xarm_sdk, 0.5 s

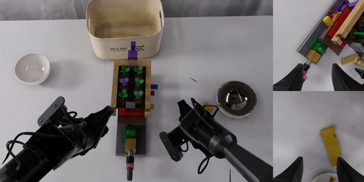R 308 -179 95, 26 -16 -95, 89 42 17, 45. L 263 84 239, 43 -23 -88, 53 -72 44, 37. Camera -3 -4 968, 45 -1 -89, -3 -100 0
right.set_servo_cartesian([308.0, -179.0, 95.0, 169.6, 14.8, 112.7])
right.set_gripper_position(384)
left.set_servo_cartesian([262.8, 84.0, 238.6, 153.1, -10.7, 41.8])
left.set_gripper_position(319)

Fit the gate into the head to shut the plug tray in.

right.set_servo_cartesian([346.3, -187.5, 79.6, 175.4, 31.6, 126.4])
right.set_gripper_position(392)
left.set_servo_cartesian([261.9, 84.3, 238.1, 153.1, -10.5, 42.0])
